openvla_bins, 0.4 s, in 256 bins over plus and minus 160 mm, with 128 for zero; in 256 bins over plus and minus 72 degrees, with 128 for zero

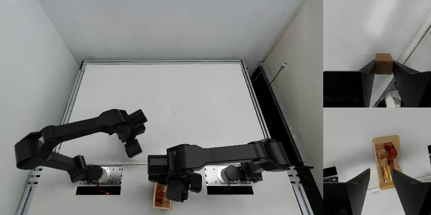R 42 301 623, -10 72 69, -98 -21 7, 40. L -145 160 766, 7 48 88, 46 76 -45, 25. Camera 828, 0 -51 -86

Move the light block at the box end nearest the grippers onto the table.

100 144 143 128 126 117 122 86 108 180 121 106 114 0
